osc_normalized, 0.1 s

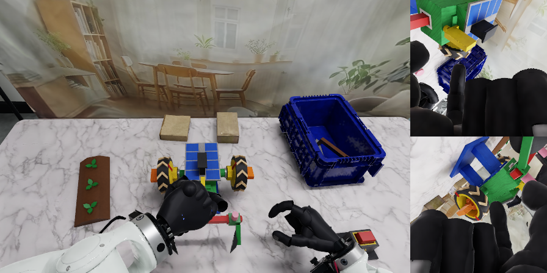R 346 -180 123, -4 100 -5, -100 -4 -3, 30, tips -18 -137 198, -6 -170 192, -30 -137 94, -13 -136 82, 2 -128 80. L 354 8 216, 48 -3 -88, 65 -66 38, 39, tips -39 142 189, -27 181 184, -29 139 86, -18 136 76, 1 130 70. Camera 86 -10 715, 68 0 -73, -1 -100 0

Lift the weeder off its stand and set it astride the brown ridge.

[0.000, 0.000, 0.000, 0.000, 0.000, 0.000, 0.25, 0.000, 0.000, 0.000, 0.000, 0.000, 0.000, 0.000, 0.000, 0.000, 0.000, 0.000, 0.000, 0.000, 0.000, 0.000, 0.036, -0.016, 0.011, -0.018, 0.018, -0.095, 0.11, 0.000, 0.000, 0.000, 0.000, 0.000, 0.000, 0.000, 0.000, 0.000, 0.000, 0.000, 0.000, 0.000, 0.000, 0.000]
